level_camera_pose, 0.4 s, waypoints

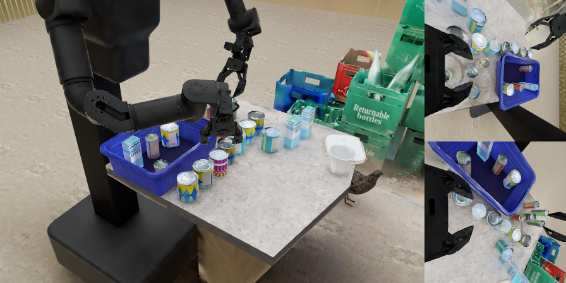R 31 722 1025, -2 88 47, 100 0 4, 82. L 61 711 1378, -33 81 -49, -83 0 56, 69. Camera 865, 0 57 82, 100 0 0
R508680506498588547600500504082 L515678595467581451417500556069

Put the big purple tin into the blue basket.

R508691509497589545600500506082 L515684596468581451417500555069
